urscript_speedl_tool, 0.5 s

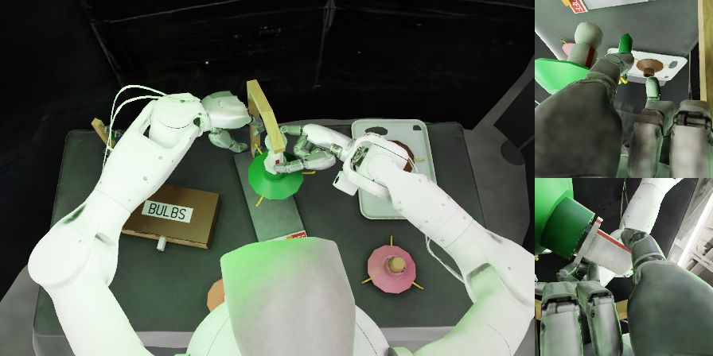R 22 843 412, -90 31 -31, 25 -20 -95, 45, tips -52 -67 200, -49 -123 200, -26 -78 97, -6 -80 91, 13 -86 81. L -39 920 499, 31 95 -1, 62 -20 76, 27, tips -45 78 195, -45 114 195, -25 79 97, -4 81 92, 15 86 82. Camera 1169, 0 92 40, 100 0 0

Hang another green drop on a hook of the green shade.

speedl(in_tool([0.000, 0.000, 0.000, 0.00, 0.00, 0.00]), a=5) # right
rq_move(127) # right
set_thumb([0.000, 0.000, 0.000]) # right
set_index([0.000, 0.000, 0.000]) # right
set_middle([0.000, 0.000, 0.000]) # right
set_ring([0.000, 0.000, 0.000]) # right
set_little([0.000, 0.000, 0.000]) # right
speedl(in_tool([0.000, 0.002, 0.000, 0.00, 0.00, 0.00]), a=5) # left
rq_move(176) # left
set_thumb([0.000, 0.000, 0.000]) # left
set_index([0.000, 0.000, 0.000]) # left
set_middle([0.000, 0.000, 0.000]) # left
set_ring([0.000, 0.000, 0.000]) # left
set_little([0.000, 0.000, 0.000]) # left
